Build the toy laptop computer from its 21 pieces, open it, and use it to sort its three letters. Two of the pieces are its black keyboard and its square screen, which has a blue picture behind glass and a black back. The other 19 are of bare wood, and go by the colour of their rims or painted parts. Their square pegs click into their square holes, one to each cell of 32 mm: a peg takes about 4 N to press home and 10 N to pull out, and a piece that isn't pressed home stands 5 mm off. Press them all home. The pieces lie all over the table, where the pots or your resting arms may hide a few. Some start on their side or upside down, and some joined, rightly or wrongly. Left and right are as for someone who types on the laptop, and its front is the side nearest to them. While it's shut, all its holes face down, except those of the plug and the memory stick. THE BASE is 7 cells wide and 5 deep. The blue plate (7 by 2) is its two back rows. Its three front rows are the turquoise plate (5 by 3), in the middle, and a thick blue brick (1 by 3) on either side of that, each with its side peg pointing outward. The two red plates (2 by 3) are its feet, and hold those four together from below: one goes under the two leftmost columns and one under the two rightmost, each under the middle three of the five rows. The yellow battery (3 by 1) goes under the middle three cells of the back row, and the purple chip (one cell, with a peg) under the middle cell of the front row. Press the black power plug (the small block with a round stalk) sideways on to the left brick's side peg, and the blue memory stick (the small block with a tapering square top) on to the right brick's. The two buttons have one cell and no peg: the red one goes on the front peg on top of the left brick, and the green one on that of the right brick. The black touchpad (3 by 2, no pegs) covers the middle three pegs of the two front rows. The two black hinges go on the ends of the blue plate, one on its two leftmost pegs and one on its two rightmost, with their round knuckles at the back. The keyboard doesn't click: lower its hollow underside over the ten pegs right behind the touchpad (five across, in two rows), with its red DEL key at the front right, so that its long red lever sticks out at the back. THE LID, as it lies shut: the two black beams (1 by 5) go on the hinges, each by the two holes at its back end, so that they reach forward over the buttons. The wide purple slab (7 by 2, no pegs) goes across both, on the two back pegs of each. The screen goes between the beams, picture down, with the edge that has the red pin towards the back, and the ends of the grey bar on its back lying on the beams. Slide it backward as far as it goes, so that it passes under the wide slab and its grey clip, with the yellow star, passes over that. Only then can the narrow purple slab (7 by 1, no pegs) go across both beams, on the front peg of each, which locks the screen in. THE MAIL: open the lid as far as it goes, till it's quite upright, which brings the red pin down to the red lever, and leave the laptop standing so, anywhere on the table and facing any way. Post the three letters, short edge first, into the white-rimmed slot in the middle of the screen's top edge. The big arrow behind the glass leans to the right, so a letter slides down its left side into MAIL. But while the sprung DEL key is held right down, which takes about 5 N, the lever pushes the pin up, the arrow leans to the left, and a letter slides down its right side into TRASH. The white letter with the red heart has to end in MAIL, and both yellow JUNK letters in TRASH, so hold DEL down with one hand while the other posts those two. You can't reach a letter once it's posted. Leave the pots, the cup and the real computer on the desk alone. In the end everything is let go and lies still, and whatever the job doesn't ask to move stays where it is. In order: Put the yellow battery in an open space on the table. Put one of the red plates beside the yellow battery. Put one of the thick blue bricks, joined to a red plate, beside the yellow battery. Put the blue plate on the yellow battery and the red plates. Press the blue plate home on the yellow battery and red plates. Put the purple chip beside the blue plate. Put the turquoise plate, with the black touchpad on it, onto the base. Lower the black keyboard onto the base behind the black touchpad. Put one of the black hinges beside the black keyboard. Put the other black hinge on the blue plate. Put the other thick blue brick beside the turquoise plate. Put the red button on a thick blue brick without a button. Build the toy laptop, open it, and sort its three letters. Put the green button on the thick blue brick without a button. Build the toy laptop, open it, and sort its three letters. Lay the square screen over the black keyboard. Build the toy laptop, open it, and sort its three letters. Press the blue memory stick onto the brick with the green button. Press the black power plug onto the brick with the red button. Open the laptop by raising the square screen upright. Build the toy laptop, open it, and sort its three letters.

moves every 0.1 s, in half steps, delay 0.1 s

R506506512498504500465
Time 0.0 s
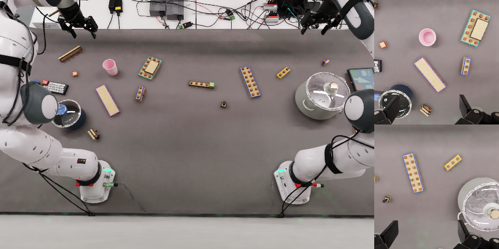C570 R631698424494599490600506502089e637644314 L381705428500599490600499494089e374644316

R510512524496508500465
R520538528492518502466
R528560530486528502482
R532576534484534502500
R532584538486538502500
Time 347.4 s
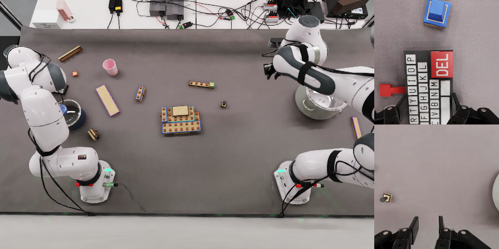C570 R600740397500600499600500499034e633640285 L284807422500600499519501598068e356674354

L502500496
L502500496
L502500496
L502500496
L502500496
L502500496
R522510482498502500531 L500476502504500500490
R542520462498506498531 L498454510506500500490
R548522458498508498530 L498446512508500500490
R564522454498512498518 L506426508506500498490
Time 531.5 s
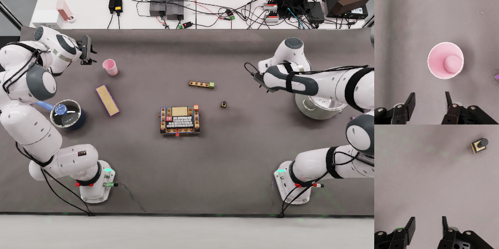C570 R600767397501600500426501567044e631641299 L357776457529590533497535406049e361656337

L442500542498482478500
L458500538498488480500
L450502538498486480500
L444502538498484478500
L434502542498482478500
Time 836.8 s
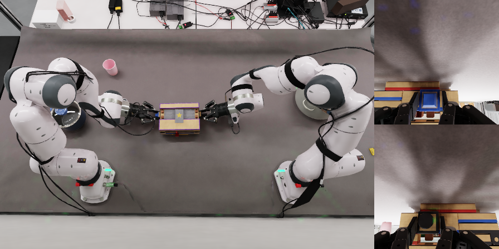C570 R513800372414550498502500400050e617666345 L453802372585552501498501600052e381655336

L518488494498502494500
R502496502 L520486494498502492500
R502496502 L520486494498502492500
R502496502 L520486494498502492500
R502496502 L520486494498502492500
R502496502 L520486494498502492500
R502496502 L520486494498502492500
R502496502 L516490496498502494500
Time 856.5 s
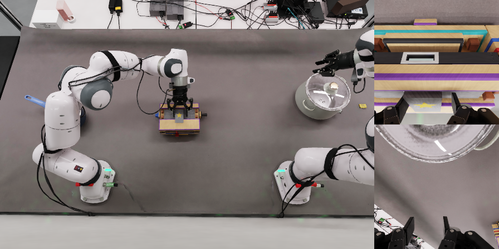C570 R658739411450581530457507410047e643641290 L486787362500570429600502502068e406675348

R596518514494504496500 L488496492
R598518512492504496500 L490496494
R600520508492504498500 L492496498
R608522506492504498500 L494496500
R596522506492502498500 L496496500
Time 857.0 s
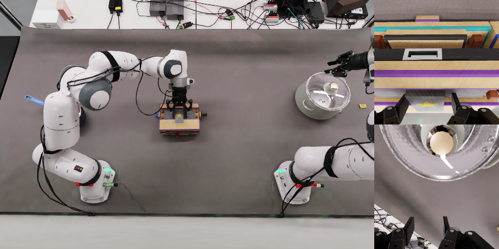C570 R674740411451581532453507412047e646641295 L485787361500570429600502502068e406674347

R600526504494502498500 L496496500
R600526502494504498500 L496496500
R608528500494504498500 L496496502
R592526502494504498500 L496496502
R594526500494504500500 L498498502
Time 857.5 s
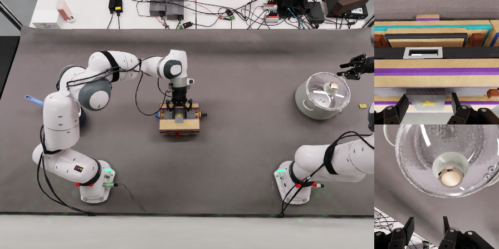C570 R690742408452581533451506413047e649642301 L485786361500571429600501501068e406673347

R596528498494506500500
R604530494496506502500
R590526498496506502500
R592528496496504502500
R594530494496504500500
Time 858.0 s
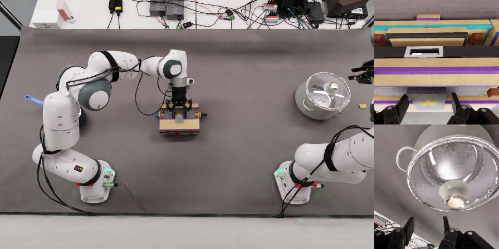C570 R704744403452581534448504415047e654644306 L485786361500571429600501501068e405673347

R602532490496506500500
R590532494496506500500
R592534490496506502500
R594534488496504502500
R602536486496504502500
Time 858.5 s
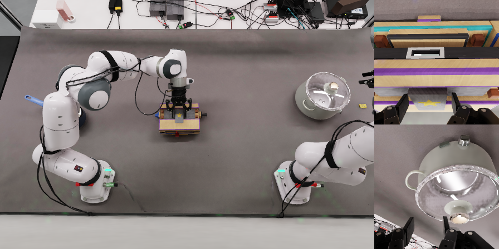C570 R718747399452580535445504416047e659647312 L485786361500571429600501501068e405673347

R590534490496504500500
R592538488494504500500
R592540484494504500500
R598540480496504502500
R586538484496504502500
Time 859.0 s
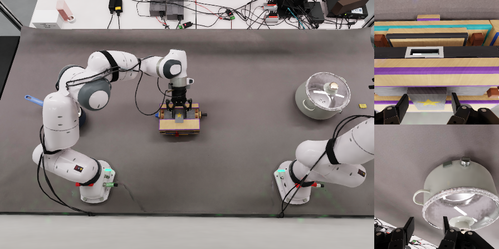C570 R732751393452579537443503418047e666651317 L485786361500571429600501501068e405673347

R588542480496504502500e550552556
R588546478496504502500e554556554
R594550474494504502500
R576544482494502500500
R578550478494504502500
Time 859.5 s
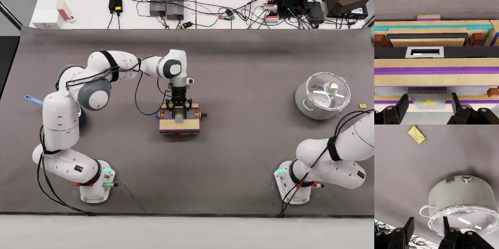C570 R745755387451578540440503420047e673657321 L485786361500571429600501501068e405673347

R580552476494504502500
R586556468496504502500
R572550476
R572556474494502502500
R572560474494502502500
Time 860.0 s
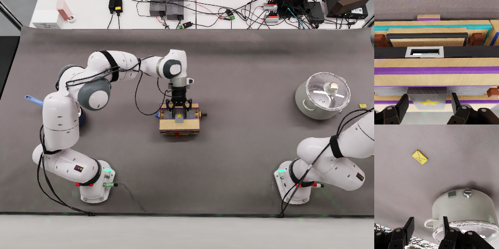C570 R756761380451576542437502422047e682664323 L485786361500571429600501501068e405673347

R578566470494502504500
R566558478
R566566474496502502500
R568570474496502502500
R570576470496502504500
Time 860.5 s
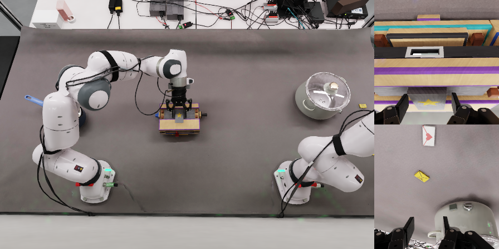C570 R766768373451575544435502424047e691673323 L485786361500571429600501501068e405673347

R556564478
R556572476496502504500
R554580474496502504500
R556588470498502504500
R544574480
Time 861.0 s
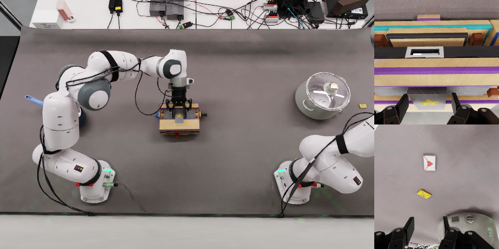C570 R775777366451574546432501427047e699682321 L485786361500571429600501501068e405673347

R540578476498502506500
R534578478498504506500
R532576478498504506500
R526568482496504506500
R520564488498502506500
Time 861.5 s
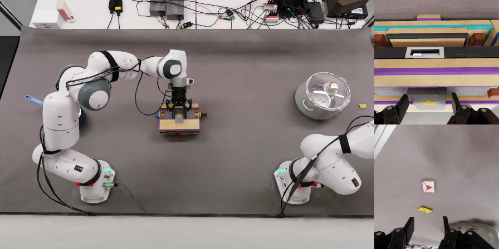C570 R781787359450571550429500430047e705690318 L485786361500571429600501501068e405673347

R516558494498502504500
R512554498
R510552500496502502500
R510548500
R510546506496502500500
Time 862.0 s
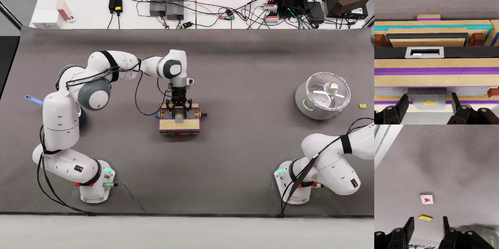C570 R782792357450569552427499431047e708695316 L485786361500571429600501501068e405673347

R512546508
R514548512498500498500
R514546512
R516544512496500496500
R516540510496500496500
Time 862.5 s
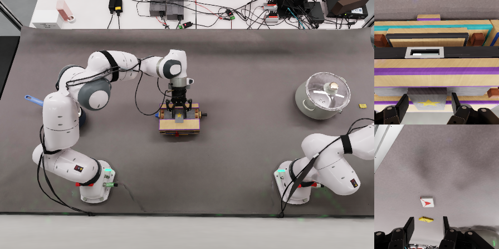C570 R783794357450568554427500432047e709696316 L485786361500571429600501501068e405673347

R514538510494500496500
R512536508494500496500
R512536508494500496500
R512536508494500496500
R510536508494500496500
R510536508494500496500
R508532508
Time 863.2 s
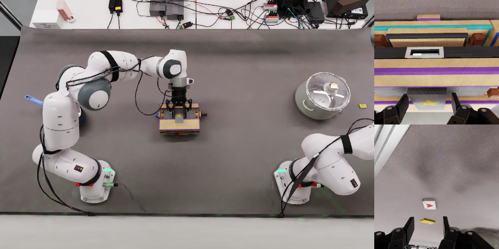C570 R784795358451569554426501432047e709697316 L485786361500571429600501501068e405673347

R506528506
R506524506
R506522506
R506522506
R506522506
R504522506
R502518504
